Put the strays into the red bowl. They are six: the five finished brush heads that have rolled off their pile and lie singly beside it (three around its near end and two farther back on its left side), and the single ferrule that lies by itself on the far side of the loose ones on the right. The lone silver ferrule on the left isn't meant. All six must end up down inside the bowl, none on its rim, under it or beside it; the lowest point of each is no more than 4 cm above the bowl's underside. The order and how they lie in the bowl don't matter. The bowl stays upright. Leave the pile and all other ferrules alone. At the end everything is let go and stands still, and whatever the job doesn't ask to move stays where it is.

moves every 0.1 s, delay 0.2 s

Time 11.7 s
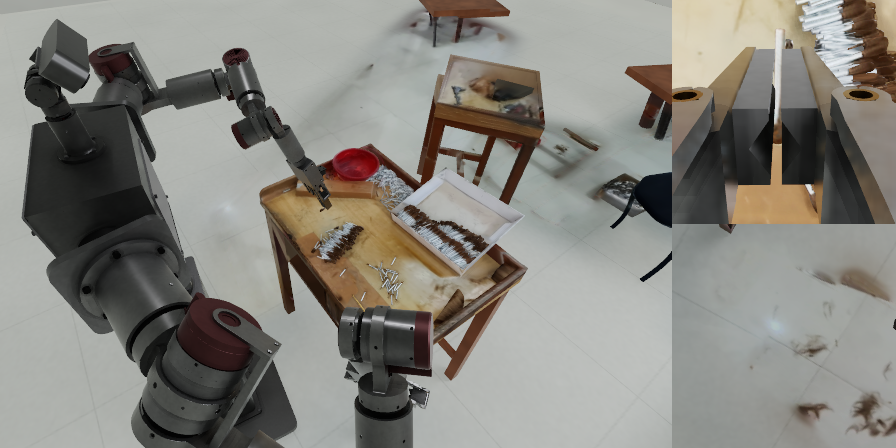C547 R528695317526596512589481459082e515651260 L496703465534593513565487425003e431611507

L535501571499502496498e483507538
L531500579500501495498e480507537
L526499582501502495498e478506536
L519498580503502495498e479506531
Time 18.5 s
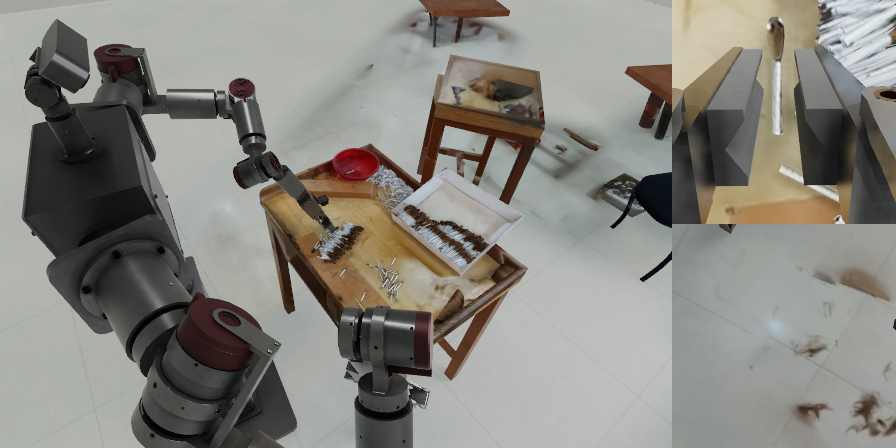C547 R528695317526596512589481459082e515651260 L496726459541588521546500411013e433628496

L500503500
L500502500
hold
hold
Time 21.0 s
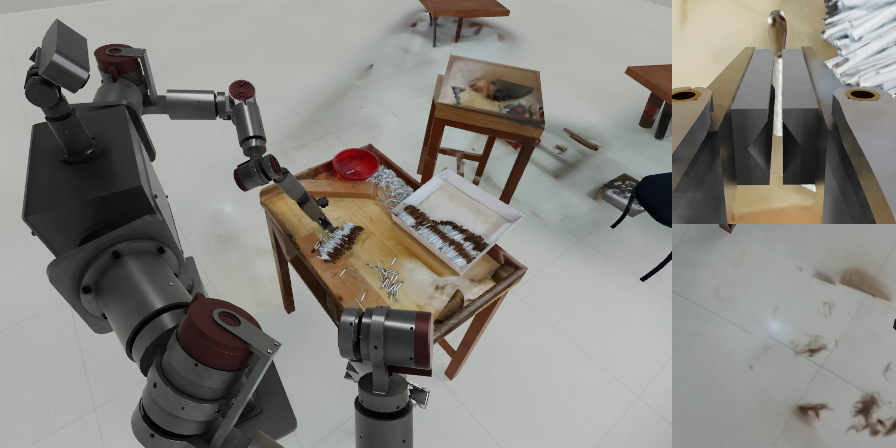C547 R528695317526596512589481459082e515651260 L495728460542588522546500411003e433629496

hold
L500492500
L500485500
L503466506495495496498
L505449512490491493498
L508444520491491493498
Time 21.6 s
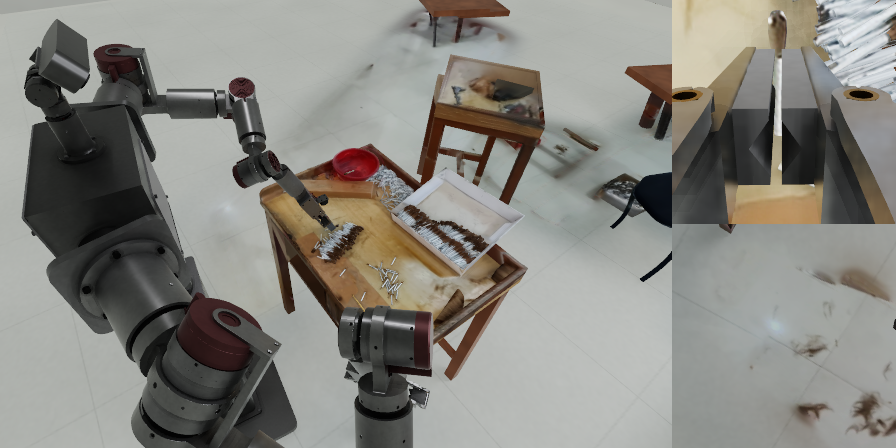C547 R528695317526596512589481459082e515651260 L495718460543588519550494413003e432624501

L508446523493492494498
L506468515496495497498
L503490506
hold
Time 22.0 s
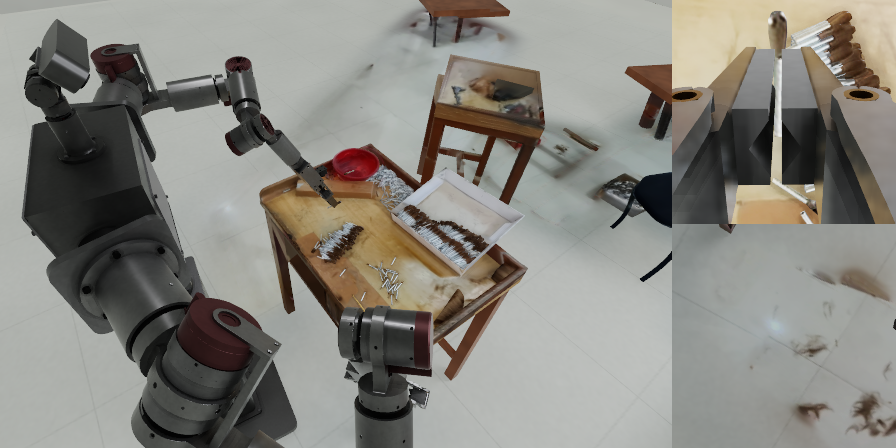C547 R528695317526596512589481459082e515651260 L498701466548586515556483419003e431618510

hold
hold
L502500504e499500502
L507502513500501501498e497501508
L513504526500500502498e494501514
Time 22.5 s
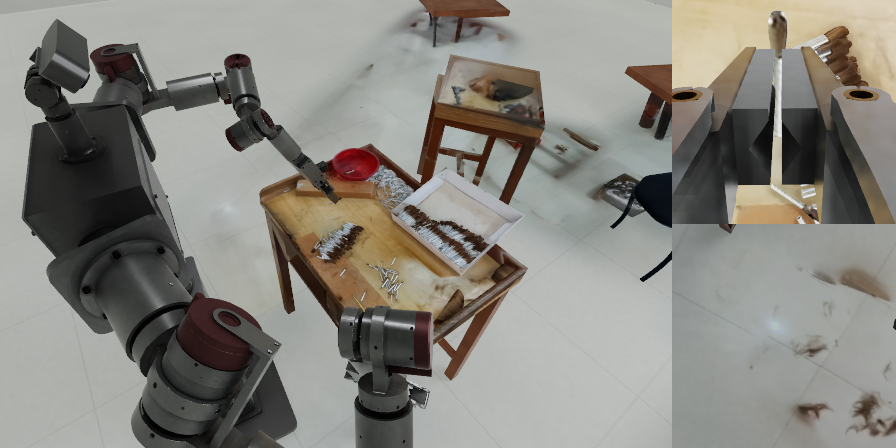C547 R528695317526596512589481459082e515651260 L499701467548587515556484419003e429617513

L518505540499499503498e491502519
L522504551499499503498e488502524
L524504561e486502527
L524502569498499501498e483502528
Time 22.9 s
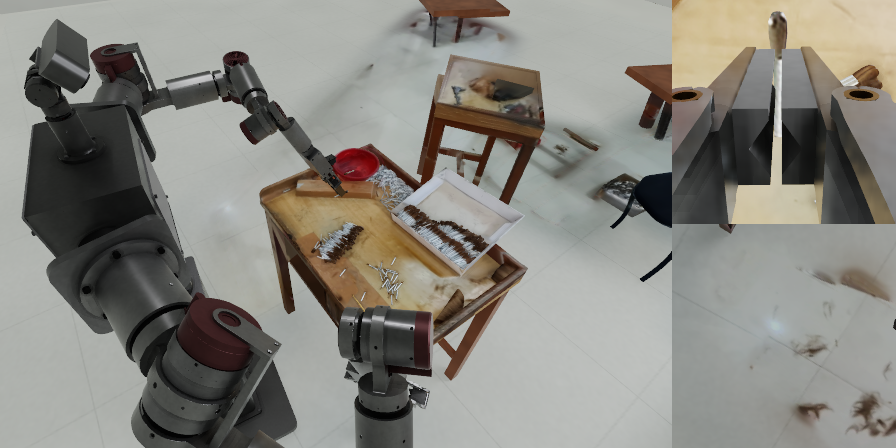C547 R528695317526596512589481459082e515651260 L506703482545588515555486418003e426618519

L522500575e481503528
L518498577499497498498e481502526
L514497573500497497498e481502524
L510496566501498497498e483502520
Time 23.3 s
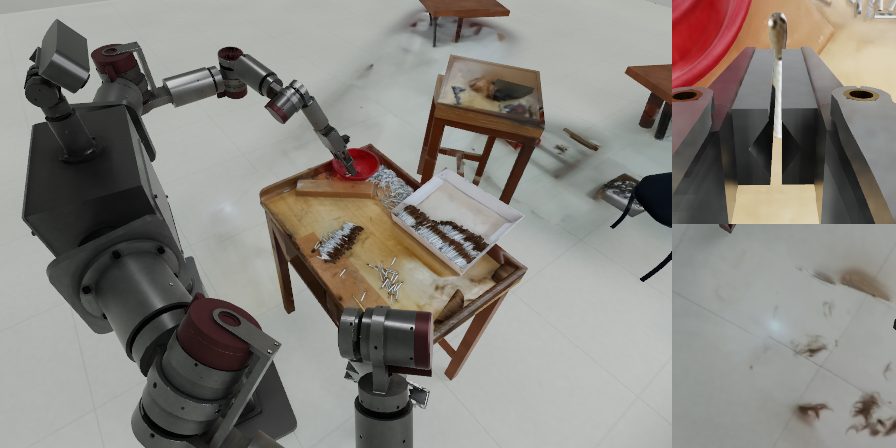C547 R528695317526596512589481459082e515651260 L516703514545588514555484418003e419619530

L505497552500498497498e487501515
L502498532e491500509
L500499514e497500503
L500500502
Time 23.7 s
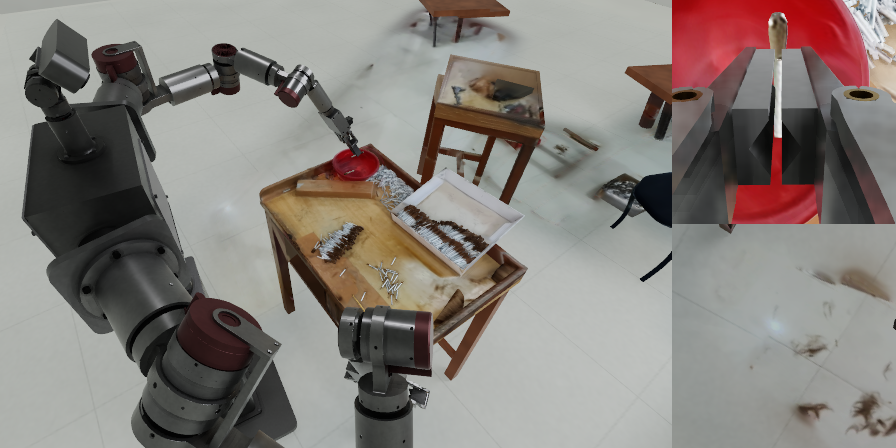C547 R528695317526596512589481459082e515651260 L518702532548587515556483419003e415619535

hold
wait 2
L501517499e502508497
L502548496e504524492
L499558493e504528491
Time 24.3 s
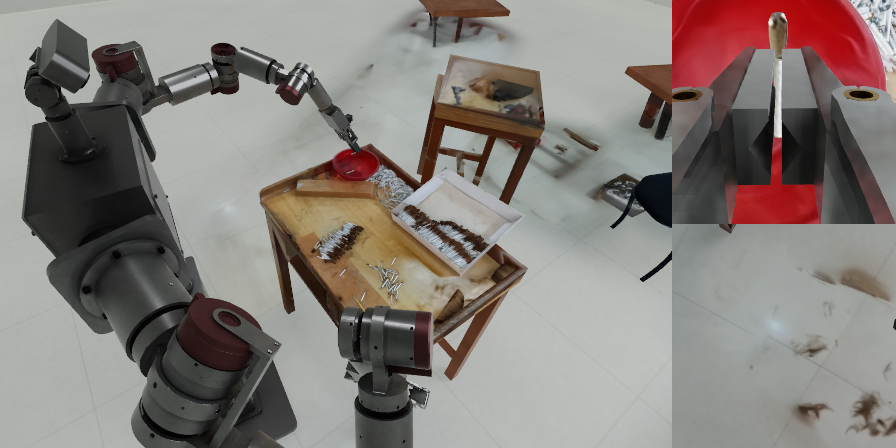C547 R528695317526596512589481459082e515651260 L518704533548586515556482419003e414621535

L496534494e502516494
L498510497
hold
hold
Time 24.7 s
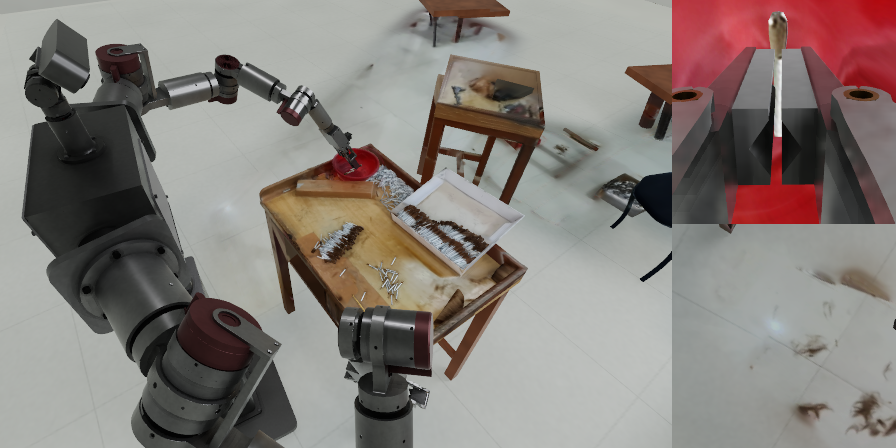C547 R528695317526596512589481459082e515651260 L518719531547587515557483419003e415627533

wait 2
L500500500501500500515
L500500500501500500515
L499479497499497502512
L497458494497493503500
L498445486496489504500
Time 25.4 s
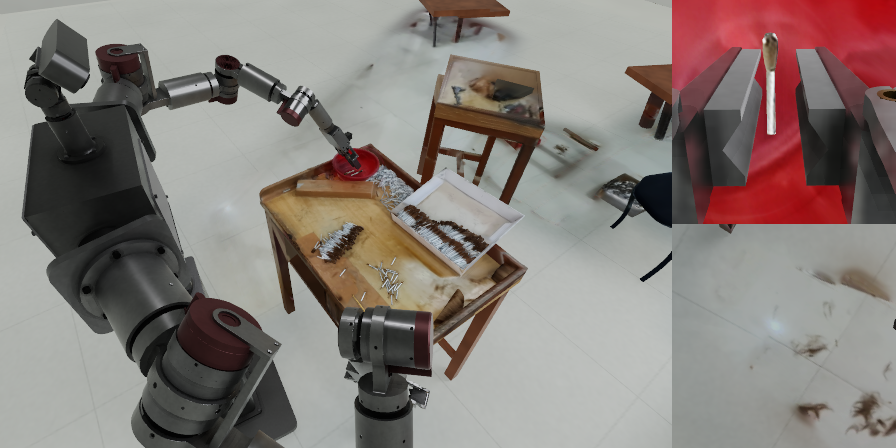C547 R528695317526596512589481459082e515651260 L517714531545588516560484422016e417623532

L495444482495486505500
L499465486497492503500
L502488495
hold
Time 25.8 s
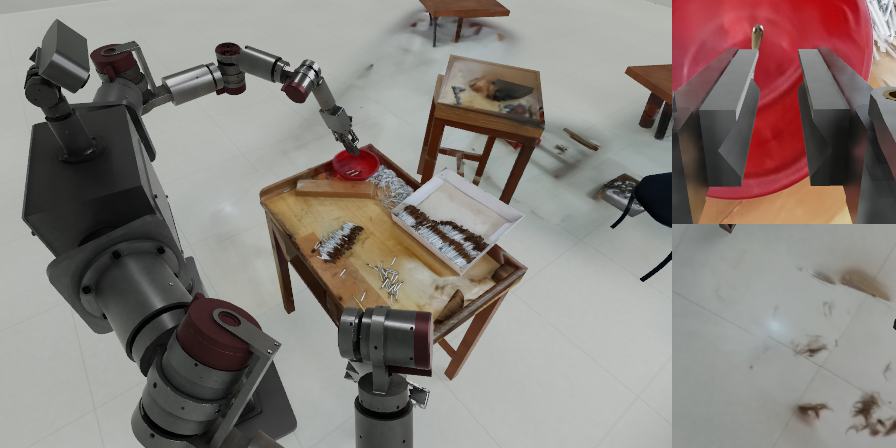C547 R528695317526596512589481459082e515651260 L516697525538591516571483431016e420616529

hold
hold
L499502496500499500500e501500498
L497507482497496502500e506502491
L495514464494491504500e513504480
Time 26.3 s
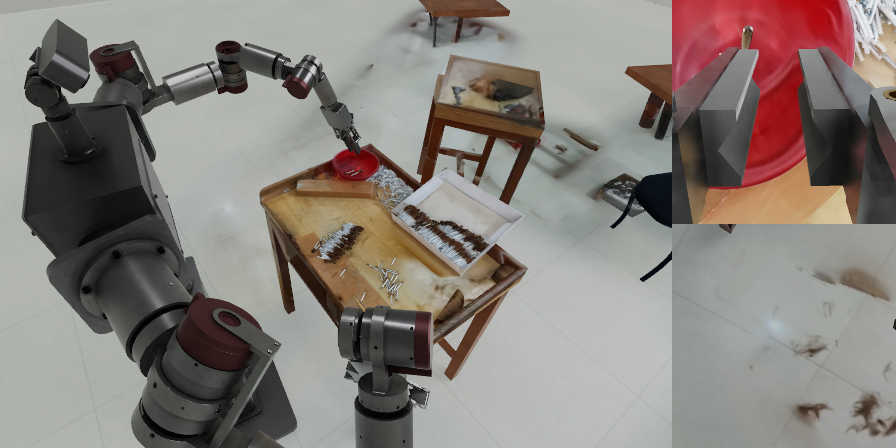C547 R528695317526596512589481459082e515651260 L516697524537591516572483433016e423615525

L491520446492487506500e518505470
L485524433491485507500e520507463
L480526424490483509500e519508457
L474526420491482510500e518509452
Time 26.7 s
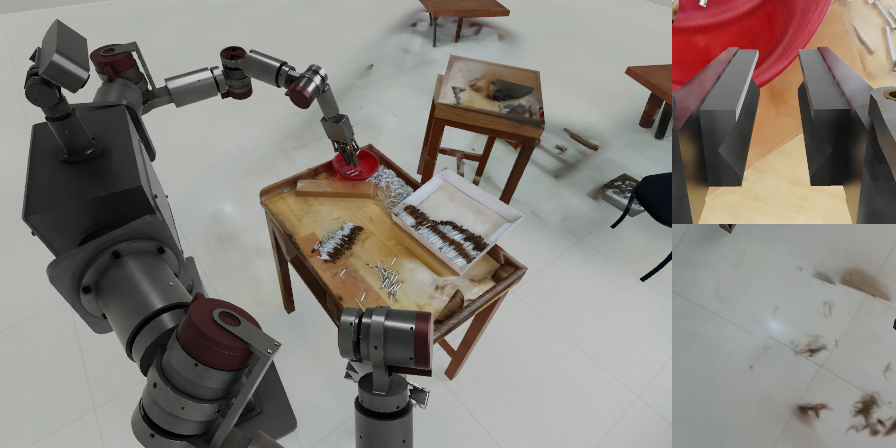C547 R528695317526596512589481459082e515651260 L511706501526596511587482453016e428617514

L468524418492482510500e515509451
L464521421494483511500e511509452
L463518429496485510500e507508453
L465514439497487509500e504507461
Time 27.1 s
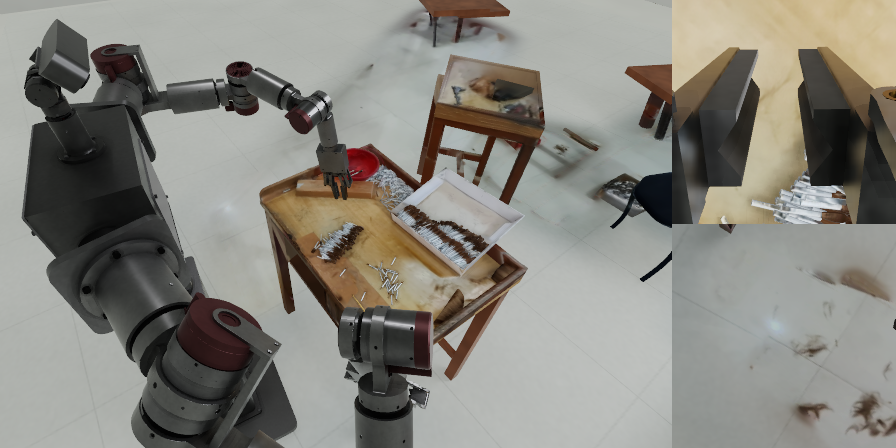C547 R528695317526596512589481459082e515651260 L498715470509599505598492482016e433620496

L472509456498491507500e501506470
L483505473499495504500e500503482
L493503489e500501493
L498501498
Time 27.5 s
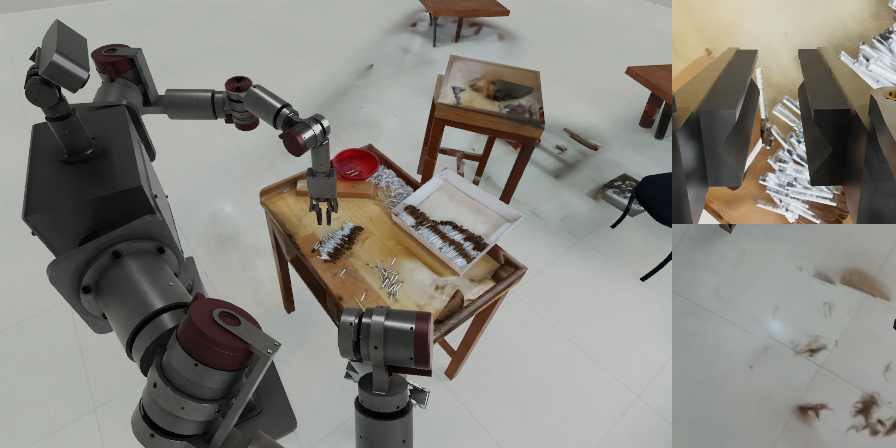C547 R528695317526596512589481459082e515651260 L489718454500600503600500494016e435622486

hold
hold
hold
hold
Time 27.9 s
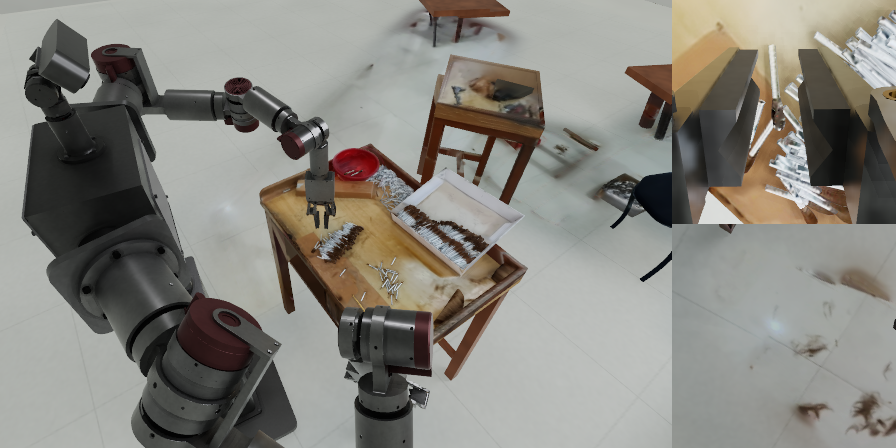C547 R528695317526596512589481459082e515651260 L488718453500600503600500494016e435623484

L500509501e499505499
L498527502500498500500e498515499
L496532503e498518499
L496519502e498511499
L498505500
hold
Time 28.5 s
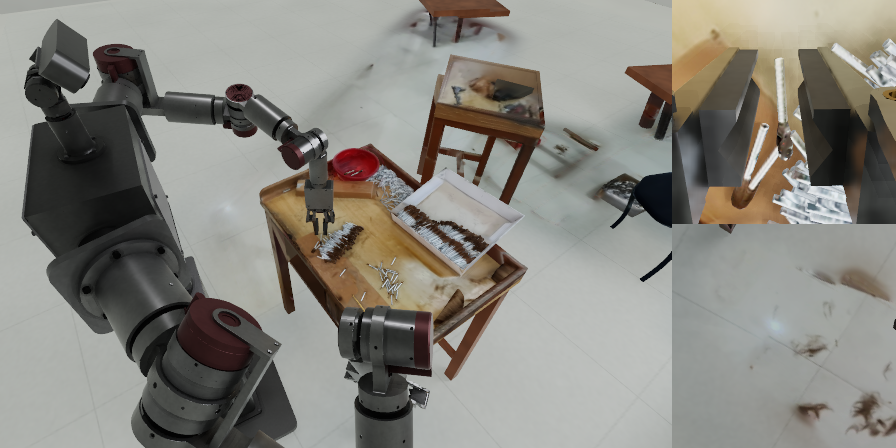C547 R528695317526596512589481459082e515651260 L486728454499600503600501496016e434627484

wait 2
L501501501500499500496
L502501501
L502501500
L501502500
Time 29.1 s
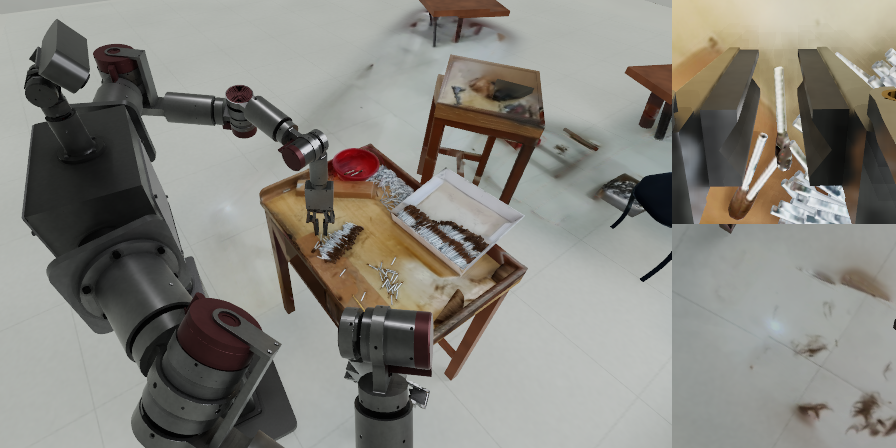C547 R528695317526596512589481459082e515651260 L487728455500600503600501497014e434628484

L500502500
L500502500
L500502500
L500502499
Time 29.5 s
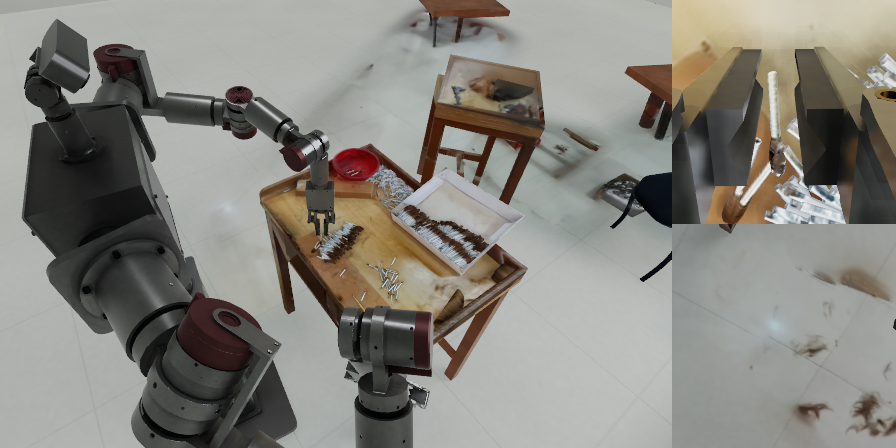C547 R528695317526596512589481459082e515651260 L488728455500600503600500497013e434628483

L500502500
L500502500
L500502500
L500502500
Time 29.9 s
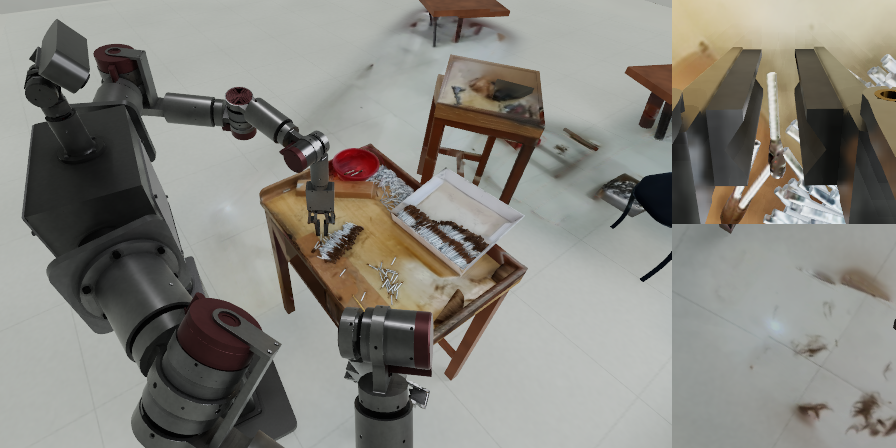C547 R528695317526596512589481459082e515651260 L488729455500600503600501497013e434628483

L500502500
L500500500
hold
L500499500
hold
L500500500500500500487
L500501500500500500487
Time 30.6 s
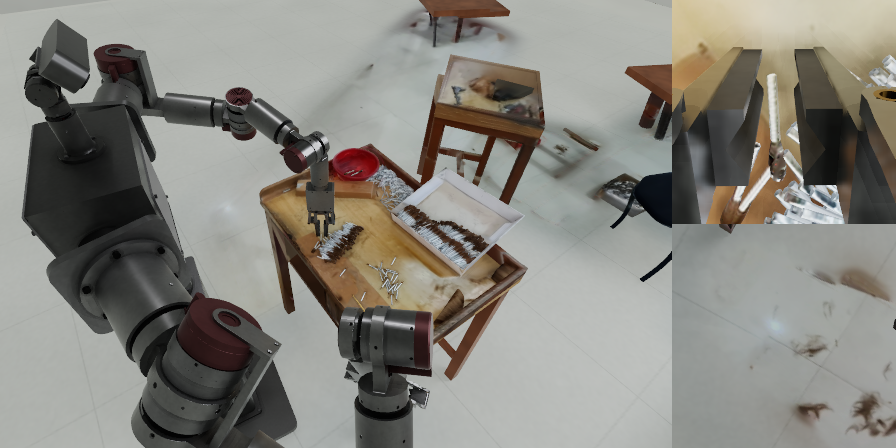C547 R528695317526596512589481459082e515651260 L488729455500600503600501497013e434629483

L500500500500500500495
hold
hold
hold
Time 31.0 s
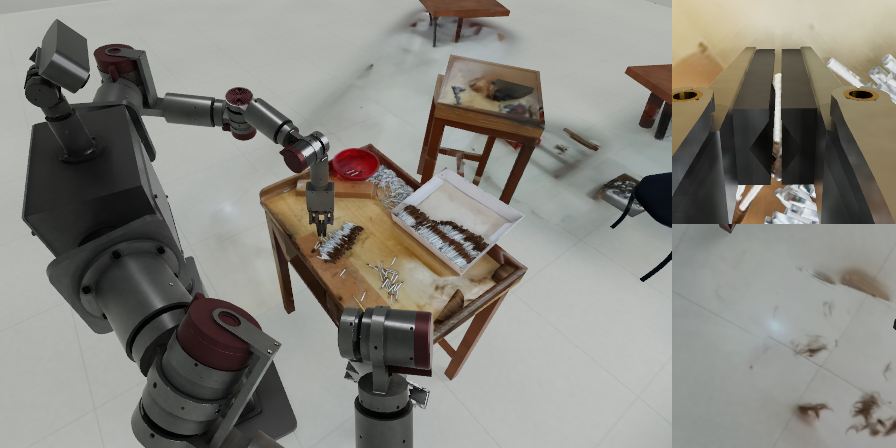C547 R528695317526596512589481459082e515651260 L488729455500600503600500497003e434627484

L500493500
L500485500
L503465506502506497498
L506449512505513494498
L511443520506515492498
L511445522506515493498
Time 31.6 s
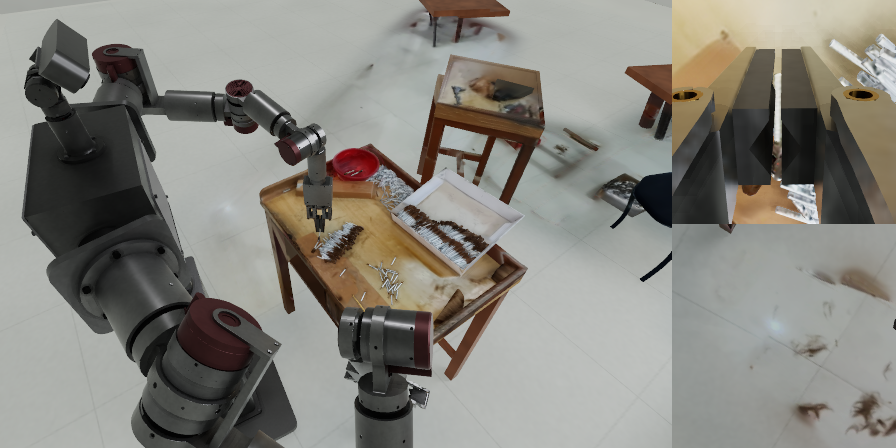C547 R528695317526596512589481459082e515651260 L487717456503600506599498487003e434621488

L508468515504508496498
L504489505
hold
hold
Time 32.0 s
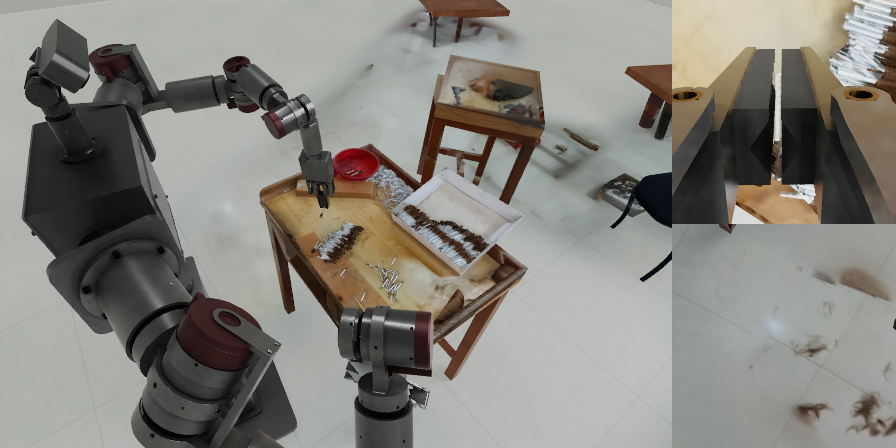C547 R528695317526596512589481459082e515651260 L491703461511599511596492474003e434612495

hold
L502500503499500499498e499500505
L508501510499503498498e498501511
L516502521500506497498e497502517
L523502531500508495498e495503523
L528502540500510494498e493504530
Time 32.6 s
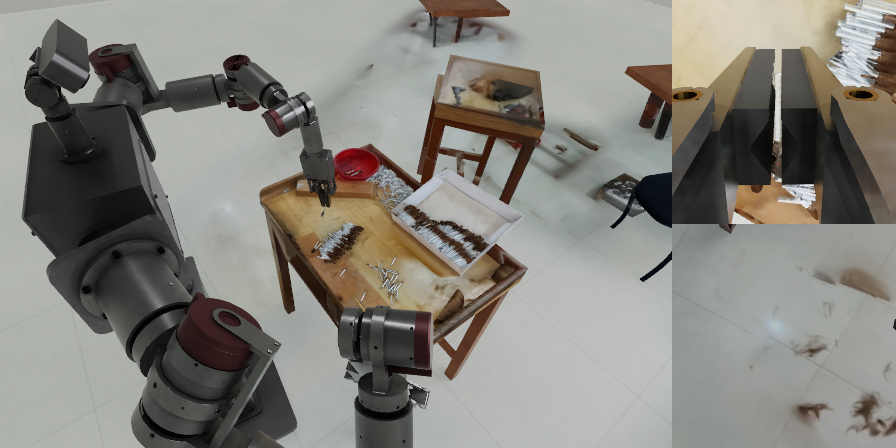C547 R528695317526596512589481459082e515651260 L495703467515598509594489467003e433613501

L530501550501511493498e490505535
L530501558503512492498e487506538
L528501564504514491498e483506540
L525500569506514491498e481506540
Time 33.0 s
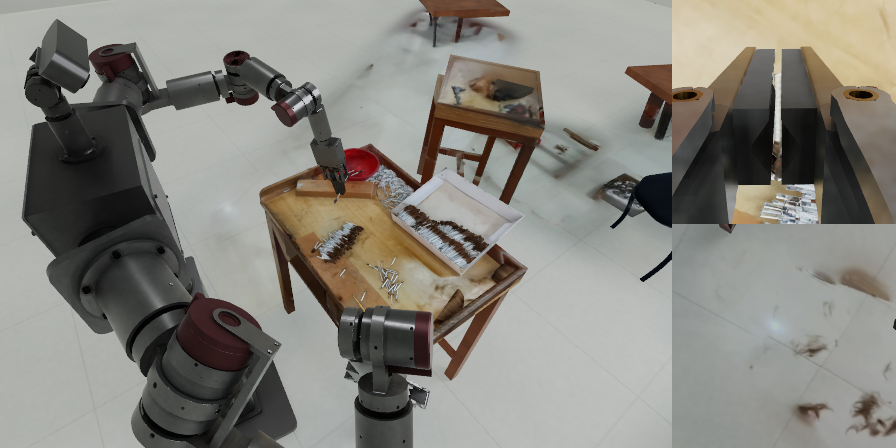C547 R528695317526596512589481459082e515651260 L506703484526596508585481451003e430614511

L520499571507513492498e479505538
L514498568508513493498e478505534
L510498565509512493498e478505531
L506498559509510494498e479504527
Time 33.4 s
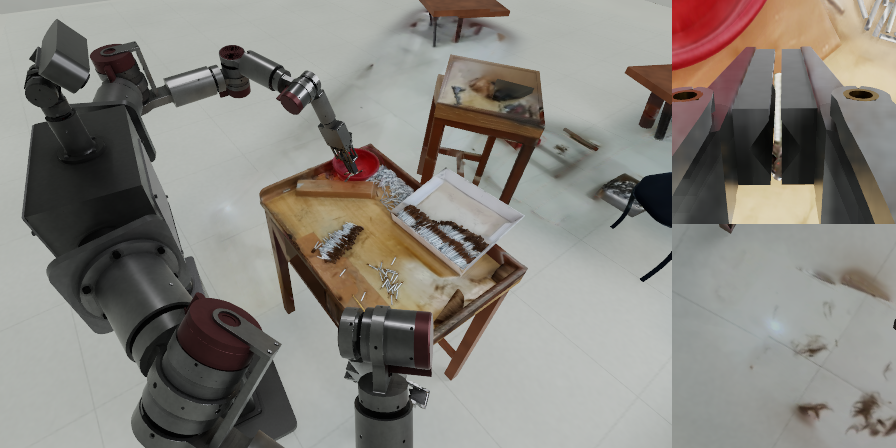C547 R528695317526596512589481459082e515651260 L516703511539591510569478431003e422616526

L502498549508508496498e482503521
L500498537506506497498e486502515
L500499522503503499498e491501509
L499500510e497501503
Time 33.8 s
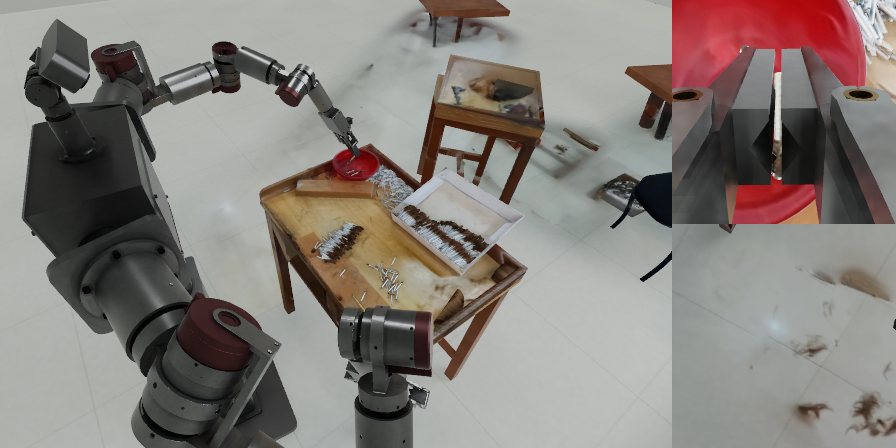C547 R528695317526596512589481459082e515651260 L517702532547587515556483419003e415618535

L499500502
hold
hold
hold
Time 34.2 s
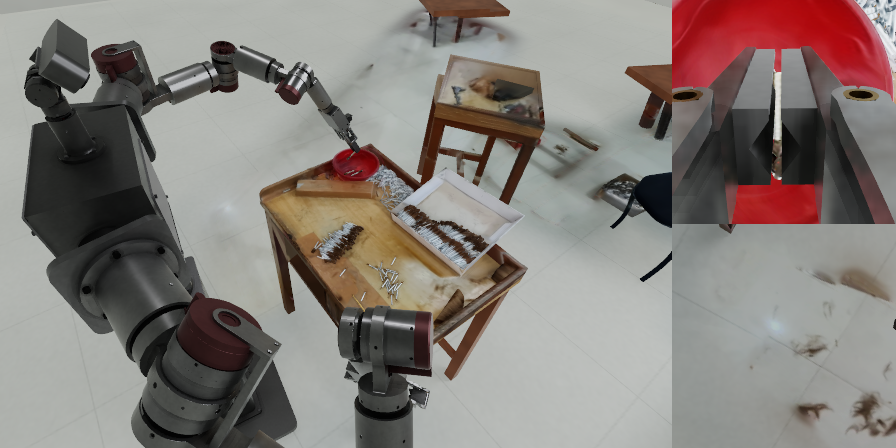C547 R528695317526596512589481459082e515651260 L517702534548587515556483419003e414620536

L501517502e500509499
L501549502e501524496
L497558501e501528495
L495534497e500516497
L498510498
hold
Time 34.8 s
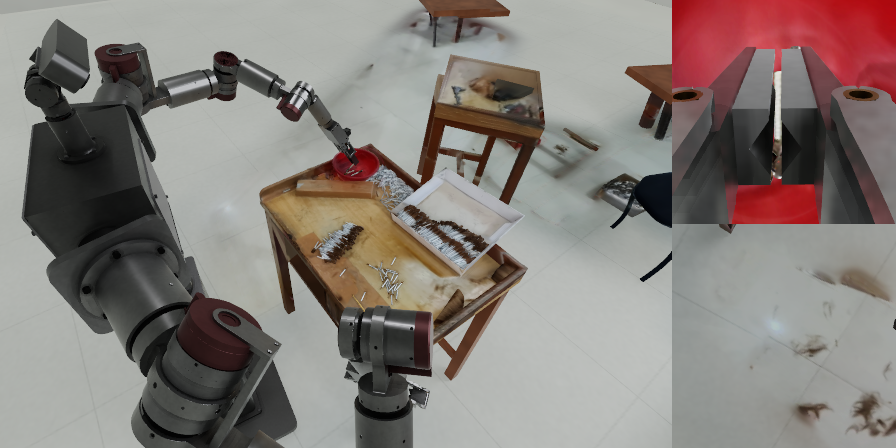C547 R528695317526596512589481459082e515651260 L516719535547587515557484419003e414626535

hold
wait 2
L500500499500501499514
L500500499500501499513
L498479497499497502510
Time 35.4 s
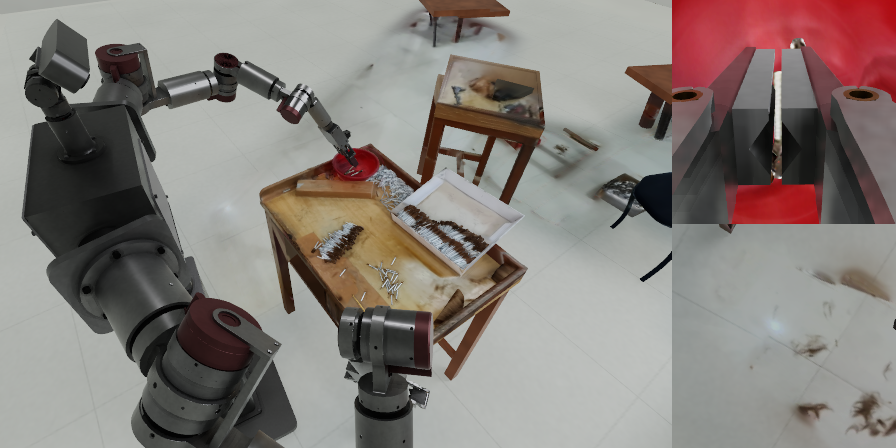C547 R528695317526596512589481459082e515651260 L517718534548587515556483419004e414625534

L497458495498493504500
L498445487497490506500
L495444480496488508500
L499465484497493504500
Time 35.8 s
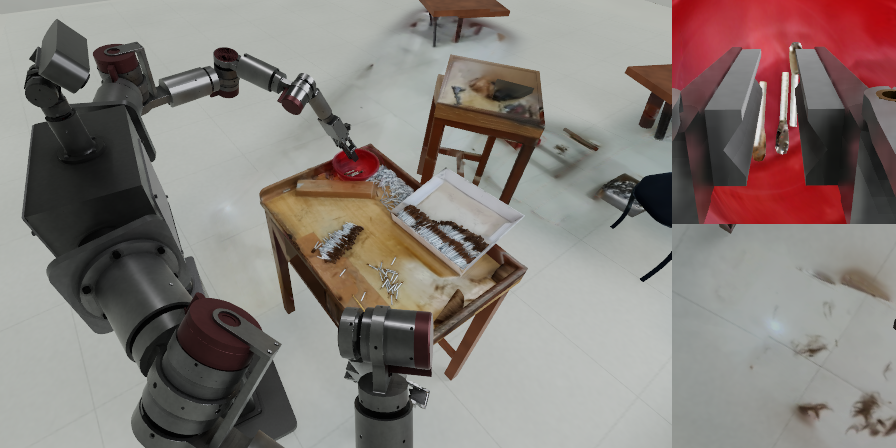C547 R528695317526596512589481459082e515651260 L514706533540590517565486425014e417620533

L503488493
hold
hold
L500501494e502500497
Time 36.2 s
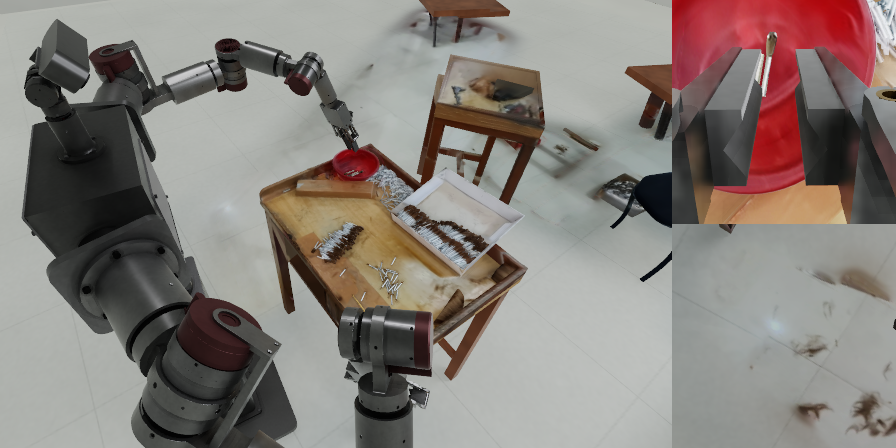C547 R528695317526596512589481459082e515651260 L514697528536592517570486430014e422613527

L499507477498498502500e508501489
L497514455496496504500e516502476
L494519432494494506500e521503465
L487523417494493507500e523505456
L480525407495492508500e522505449
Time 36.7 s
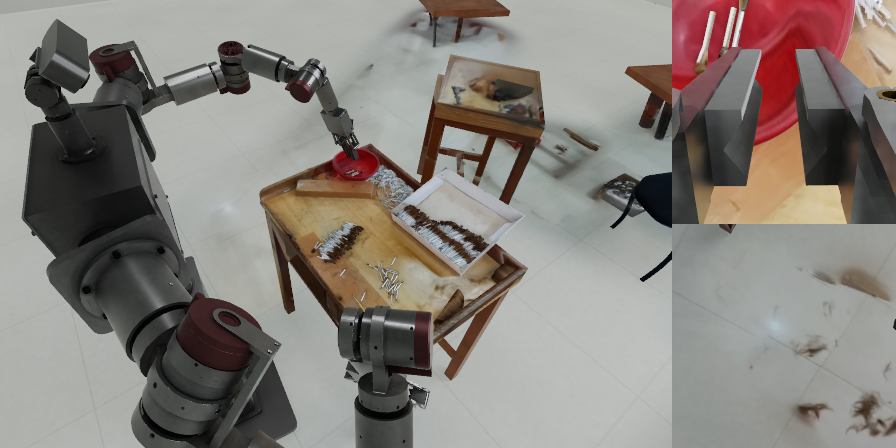C547 R528695317526596512589481459082e515651260 L513702512530594514576485436014e426614519

L472525405496491509500e519506443
L465523406497491509500e515506441
L460521413499492508500e509506443
L459518424500493507500e505506447
